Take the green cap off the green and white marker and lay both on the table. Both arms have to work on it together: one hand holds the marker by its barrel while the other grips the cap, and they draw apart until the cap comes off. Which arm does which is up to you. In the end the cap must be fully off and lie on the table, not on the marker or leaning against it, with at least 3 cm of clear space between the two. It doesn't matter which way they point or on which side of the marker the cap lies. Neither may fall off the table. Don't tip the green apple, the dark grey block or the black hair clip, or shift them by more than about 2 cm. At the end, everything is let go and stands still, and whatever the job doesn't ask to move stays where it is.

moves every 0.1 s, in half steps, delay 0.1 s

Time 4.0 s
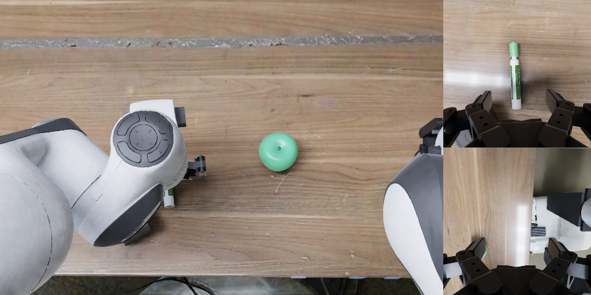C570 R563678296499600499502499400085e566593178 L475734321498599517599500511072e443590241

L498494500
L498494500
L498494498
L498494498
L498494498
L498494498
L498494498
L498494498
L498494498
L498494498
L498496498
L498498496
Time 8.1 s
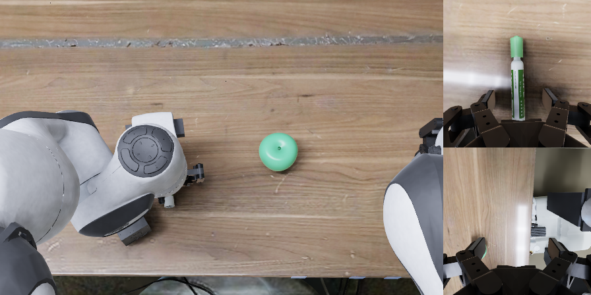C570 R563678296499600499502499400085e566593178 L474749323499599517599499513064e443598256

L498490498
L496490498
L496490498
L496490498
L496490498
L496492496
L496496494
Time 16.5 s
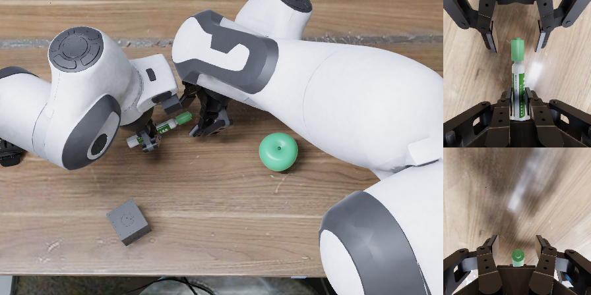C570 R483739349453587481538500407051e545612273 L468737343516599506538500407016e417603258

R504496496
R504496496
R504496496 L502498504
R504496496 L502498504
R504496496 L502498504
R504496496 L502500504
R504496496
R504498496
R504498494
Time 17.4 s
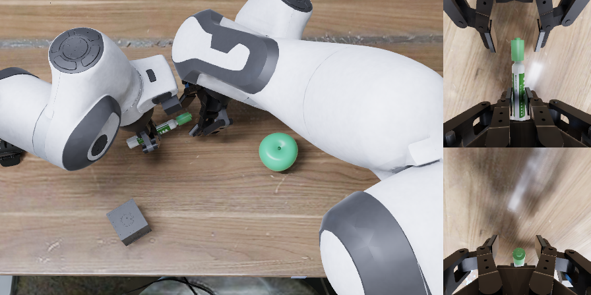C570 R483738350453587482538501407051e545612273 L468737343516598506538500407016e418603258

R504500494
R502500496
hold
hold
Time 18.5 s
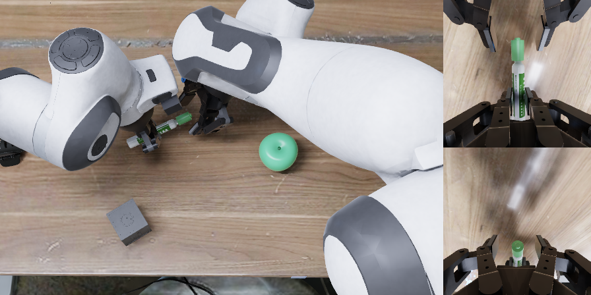C570 R483736349453586482538501408051e545611272 L468737343516598506538500407016e418603258

R494498494
R494502494
R494502496
R494502498
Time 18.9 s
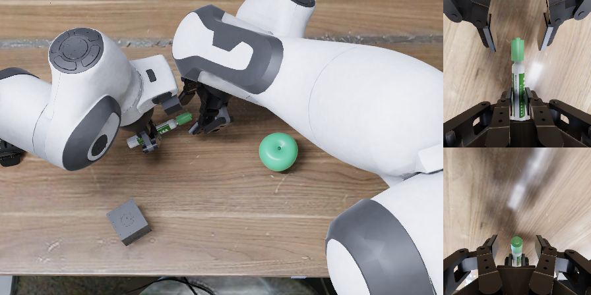C570 R483734349453586482539501408051e546610271 L468737343516598506538500407016e418603258

R494502500
R496500500
hold
hold
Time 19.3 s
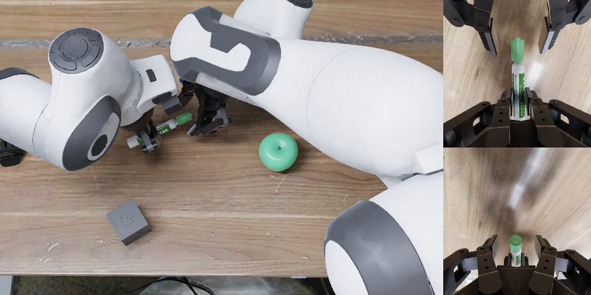C570 R482734348453586481538500407051e545610271 L468737343516598506538500407016e418603258

hold
hold
hold
hold
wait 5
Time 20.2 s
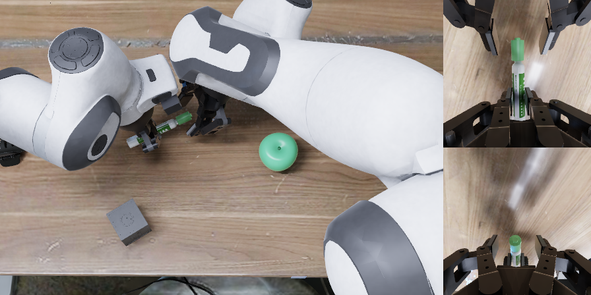C570 R482734348453586481538500407051e545610271 L468737343516598506538500407016e418603258

hold
hold
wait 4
R500502500500500500460
R500502502500500500460
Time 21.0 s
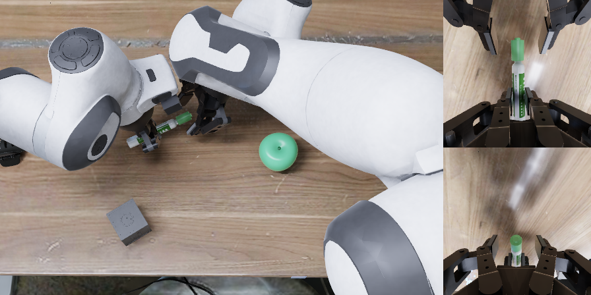C570 R482734348454587481538500407050e545610271 L468737343516598506538500407016e418603258

R500502502500500500460
R500502500500500500466
R500502500500500500481
R500502500498500500485
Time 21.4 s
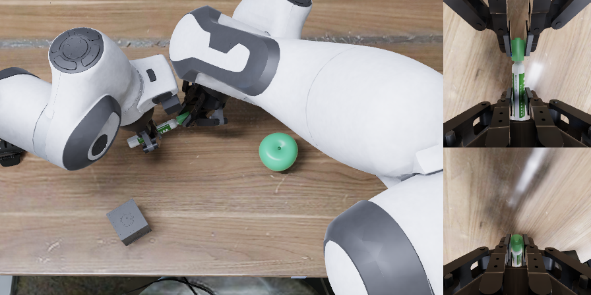C570 R482734348454587481538500407015e545610271 L468737343516598506538500407016e418603258

R500502500498500500485
R500502500498500500485
hold
hold
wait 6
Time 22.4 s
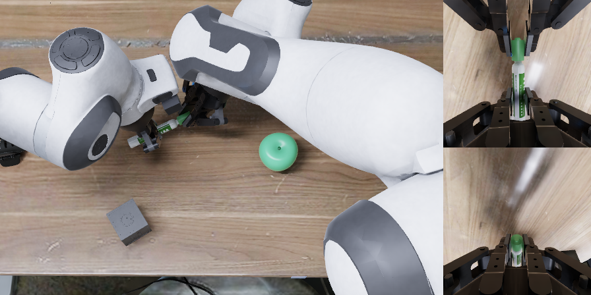C570 R482734348454587481538500407015e545610271 L468737343516598506538500407016e418603258

hold
L498498500
R504502502 L494500498
R510500505 L492500496
R518498507 L488500495
R525496511 L482502493
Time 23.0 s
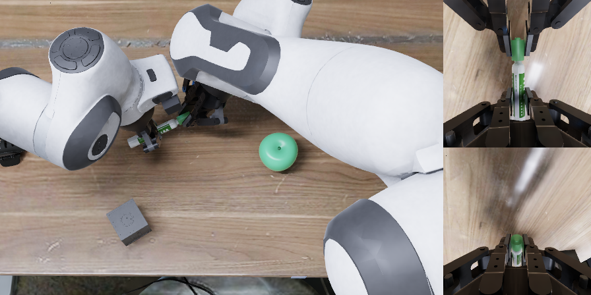C570 R482734348454586480538499407015e545610271 L468737343516598506538500407016e418603258

R537494516 L477504489
R547494519 L469506486
R555500521 L461512482498500504490
R563508524504500496490 L451520477495500510490
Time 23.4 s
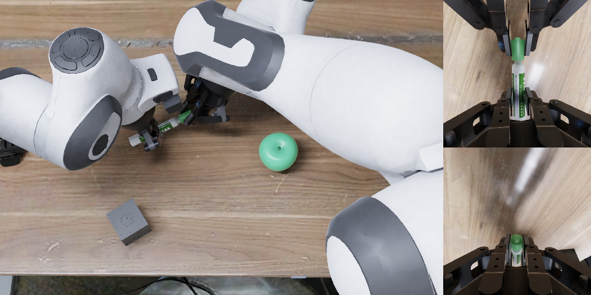C570 R483734349453586480538499407015e546610272 L469736344517598507538500407016e418603258

R567526526506498492490 L443532473491498518490
R571540528509498490490 L437544472489498525490
R566536530511500491490 L437540474489498523490
R541538522508500494490 L461528486493496522490
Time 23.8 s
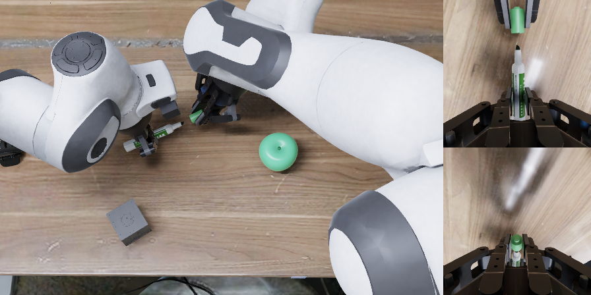C570 R490737351456587479537497407015e547611273 L464741341512599504537499407016e418604259

R513538513510498497490 L486516495495498518490
R499538510510496497490 L498514498495498518490
R498532508510496497490 L502510500495496514490
R496528508508496496490 L502512500497496510490
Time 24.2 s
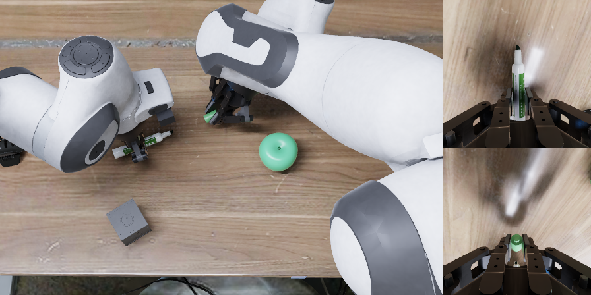C570 R494741352458589481536497407015e547613275 L461744340505600501536499407016e421605261

R494524508508496496490 L498512500498496508490
R493524510510496497490 L496514500500496508490
R493524510510496497490 L496514500500496506490
R493522510510496497490 L500512502500496506490
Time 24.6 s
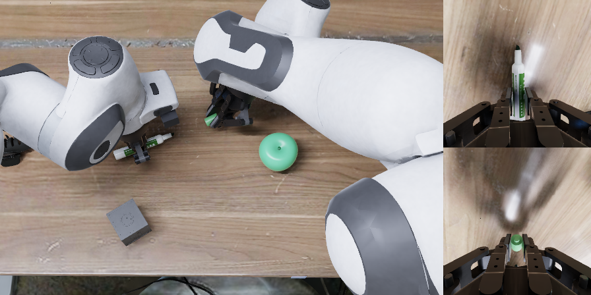C570 R495745352459589481536497407015e547614276 L461746340503600500536499407016e422606262

R494522508508496496490 L502508502500496504490
R493516510508496498490 L502504504500496504490
R495512510508498498490 L502502504500496504490
R495508510508498498490 L500500502500496504490
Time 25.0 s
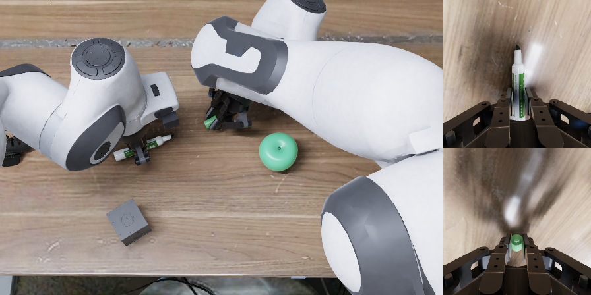C570 R494747352460590481537497407015e546615276 L461748340502600500536499407016e422606263

R495506510508498498490 L500500502500496504490
R496504508508498500490 L500500500500496504490
R496504508508498500490
R496504506506498500490
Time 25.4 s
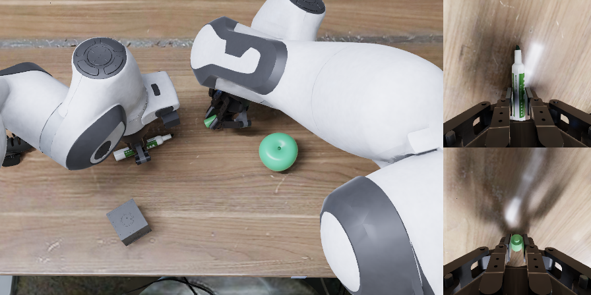C570 R494747353461590482537498407015e546615277 L461748340501600500537499407016e422606264

R498504502
hold
hold
hold
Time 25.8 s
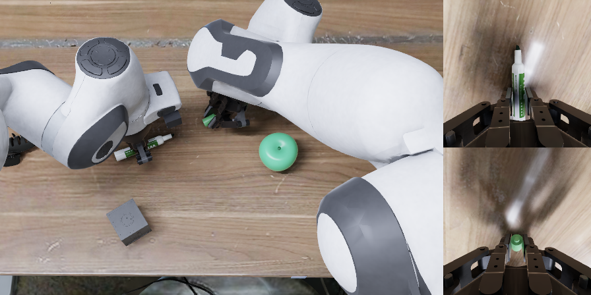C570 R494748353461591484538500408015e545616277 L461748340500600499538499407016e422607264

hold
hold
hold
hold
hold
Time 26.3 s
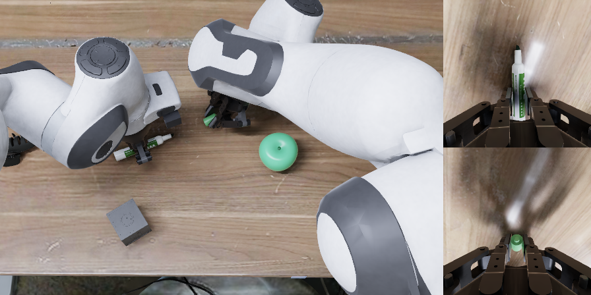C570 R494748353461591484538500407015e545616277 L461748340500600499538499407016e422607264

R498498496
R496498496
R496498496
R498498496
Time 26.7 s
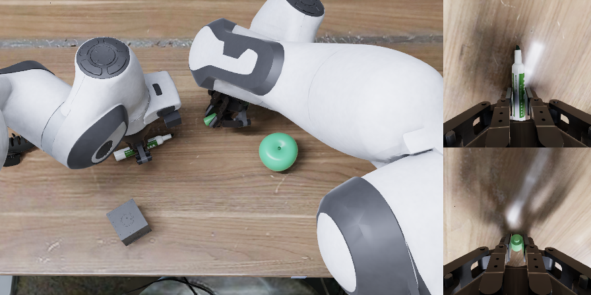C570 R494748354461591484538500407015e545616277 L461748340500600499538499407016e422607264

hold
hold
hold
R500498498500500500536 L500500500500500500535
R500498498500500500536 L500498500500500500535
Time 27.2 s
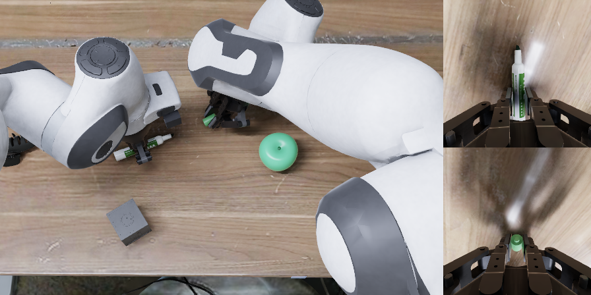C570 R494748353461590484538500407015e545616277 L461748340500600499538499407016e422607264

R500496498500500500536 L500498500500500500535
R500496498500500500526 L500498500500500500524
R500484498500500500514 L500486500500500500512
R500472500 L500474500
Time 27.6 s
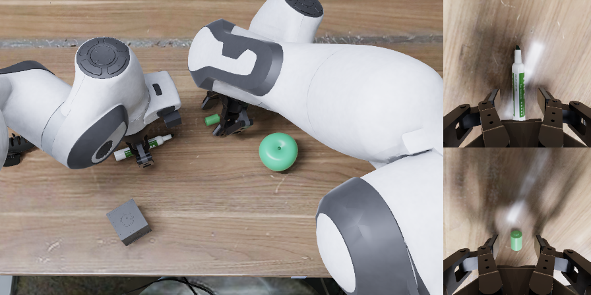C570 R494748353461590484538500407050e545616276 L461748340500600500538499407051e422606264

R506434500 L494436498
R512396503 L488398491
R526370503 L473368484
R540356504 L457354476
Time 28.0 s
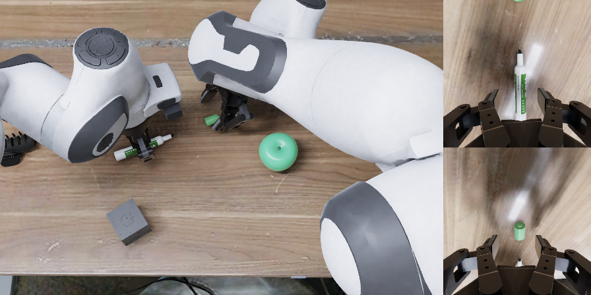C570 R493741355459590485538502408051e546613274 L461741342502600500539499408051e422604260

R548374503 L450372465
R552398499496502494500 L448396455
R542440494496502492500 L462438454
R533474490494502492500 L478472459
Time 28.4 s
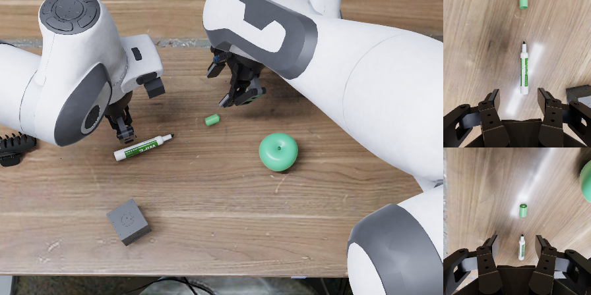C570 R497722357457589486538504408051e549605268 L456722342501600501539500408051e426595248

R523496487494500492500 L492494465
R517504487494500492500 L500502470
R517502491494500492500 L501504476
R514500493496500492500 L501500478
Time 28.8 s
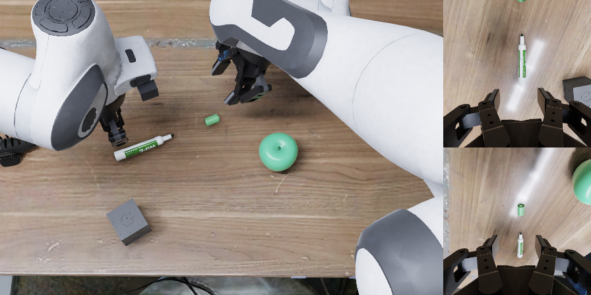C570 R499720357458590485538503408051e550604266 L454720340499600500538501408051e429592244

R512496497496502494500 L499498482
R508494498 L497496488
R504494500 L496494494
R500494500 L498494500
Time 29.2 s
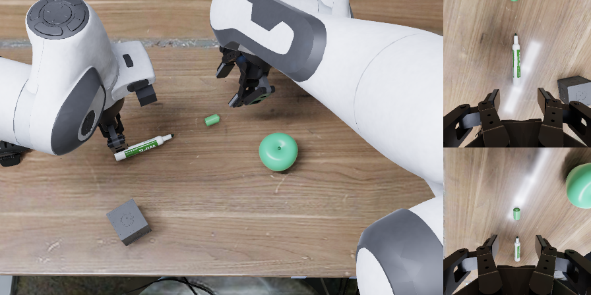C570 R501721356461591484538500407051e551604266 L454721337501600499538498407051e429592243

R496494500
R496498500
L502502502
L502504502
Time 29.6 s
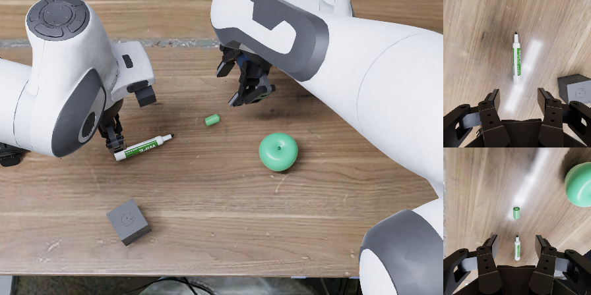C570 R501720356461591484537500407051e551603266 L453720337500600500538500407051e431591242

L502504502
L502504502
L502502502
L502502502
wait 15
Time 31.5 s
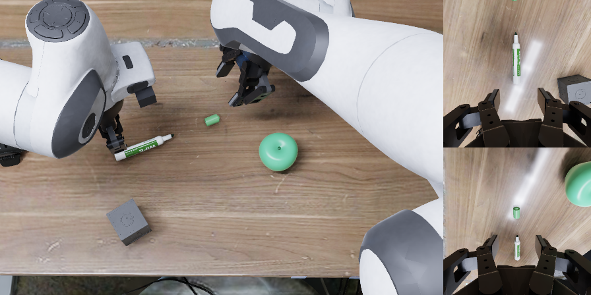C570 R501720356461591484537500407051e551603266 L454720337500600500538500407051e430591242

hold
hold
hold
hold
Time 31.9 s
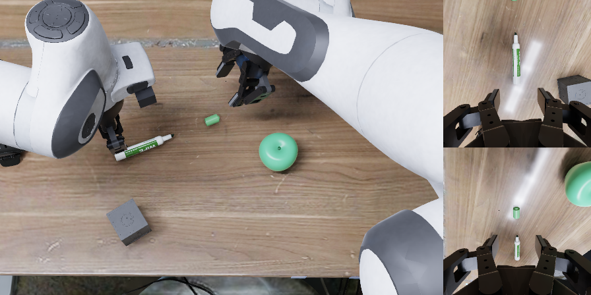C570 R501720356461591484537500407051e551603266 L454720337500600500538499408051e430591242

done
